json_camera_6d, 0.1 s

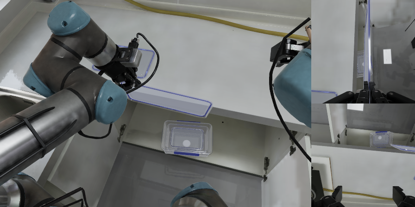R 299 -81 504, 16 7 99, -98 -12 16, 88. L -60 -62 756, 39 36 85, -25 93 -28, 4. Camera 813, -7 -56 -83
{"right": {"position": [0.299, -0.081, 0.504], "rotation": [-0.128, 0.990, -0.051, -0.979, -0.118, 0.164], "gripper": 0.088}, "left": {"position": [-0.060, -0.062, 0.756], "rotation": [0.887, 0.106, -0.449, -0.251, 0.927, -0.277], "gripper": 0.004}}

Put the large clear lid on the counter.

{"right": {"position": [0.299, -0.081, 0.504], "rotation": [-0.128, 0.990, -0.051, -0.979, -0.118, 0.164], "gripper": 0.088}, "left": {"position": [-0.037, -0.087, 0.782], "rotation": [0.876, 0.136, -0.463, -0.250, 0.949, -0.194], "gripper": 0.000}}
